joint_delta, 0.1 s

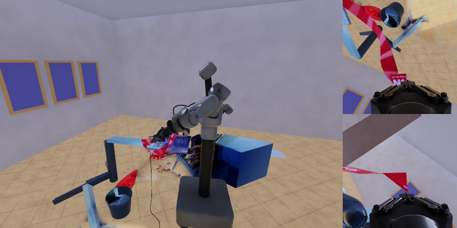R joints 55 -58 -136 138 -33 25 15, 329 -155 223, 85 48 20, 14 -58 80, 3. L joints 53 40 26 -62 60 -22 -68, 381 726 349, 74 -23 -63, -1 94 -34, 2. Camera 142 1532 783, 14 -94 -30, -99 -15 0

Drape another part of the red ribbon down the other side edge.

R518511483499495496488497 L488480509516493520507498
